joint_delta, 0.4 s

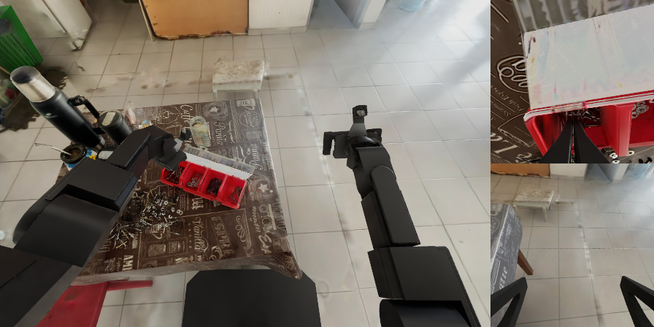R joints -7 8 1 -85 -1 -1 35, 612 -267 188, 83 -8 -55, -2 -99 13, 99. L joints 33 -17 -26 39 17 -26 -65, 583 269 43, 0 1 -100, -52 -85 -1, 1. Torso joints 0. Base. Camera 219 25 704, 50 0 -87, 0 -100 0

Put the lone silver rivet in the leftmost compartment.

L504506497496499500502499 B500500500
